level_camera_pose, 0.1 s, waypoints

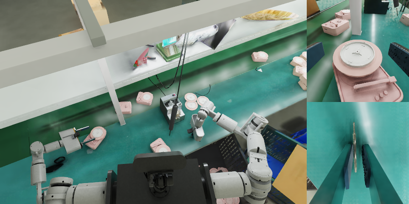R 279 1242 529, 0 100 0, -12 0 99, 12. L -453 1150 512, 77 35 53, 56 1 -83, 93. Camera 1254, -1 83 56, 100 1 0
R570810382500600500488500599012 L387788378577535553556501417093

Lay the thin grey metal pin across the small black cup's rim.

R570810382500600500488500599000 L387788378578534553556500417094
